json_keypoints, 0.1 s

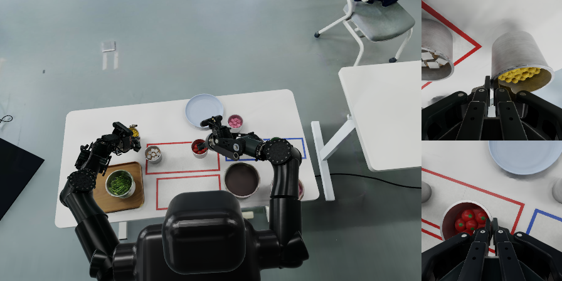R 467 -48 141, 34 24 -91, 34 -93 -11, 6. L 533 276 100, 50 -30 -81, 64 76 11, 7. Camera -36 -47 1313, 40 -1 -91, -7 -100 -2
{"right": {"points": [425.8, -76.2, 250.2, 462.7, -35.6, 142.7, 471.5, -60.3, 139.7]}, "left": {"points": [472.8, 312.2, 197.7, 541.3, 286.5, 101.7, 524.4, 266.3, 98.7]}}

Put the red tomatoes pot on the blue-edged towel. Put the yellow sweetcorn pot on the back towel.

{"right": {"points": [425.7, -109.6, 255.2, 465.4, -74.0, 147.3, 471.2, -93.0, 145.0]}, "left": {"points": [466.5, 297.9, 221.1, 532.6, 269.1, 124.7, 519.7, 254.0, 122.4]}}
